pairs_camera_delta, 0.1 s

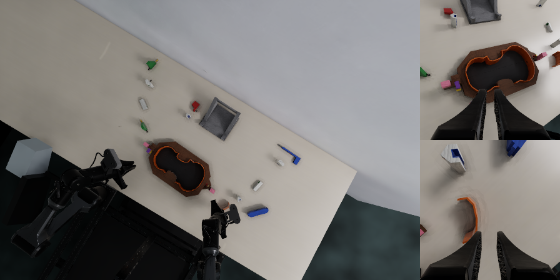R 54 345 1207, 22 10 97, 29 94 -17, 18. L -314 102 1059, 66 -15 74, 54 78 -32, 11. Camera 1314, -1 -8 -100

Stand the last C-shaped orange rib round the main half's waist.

R: position x=+0 y=-2 z=-1 rotation rx=+0.8 ry=-0.5 rz=+0.4 grip=+1 | L: grip=-1
